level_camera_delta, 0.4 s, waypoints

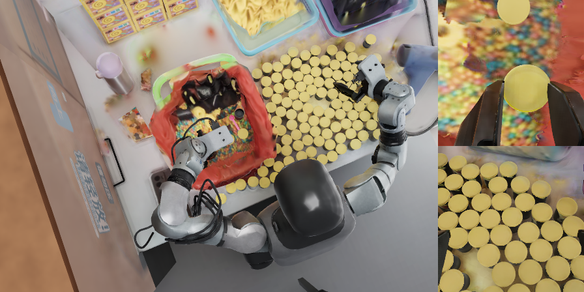R 346 1155 358, -56 62 55, 74 8 67, 82. L -24 1216 163, 31 94 15, 45 -1 -89, 27. Camera 1325, 0 99 14, 100 0 0

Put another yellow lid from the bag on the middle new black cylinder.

R500500500 L481488412511553486494
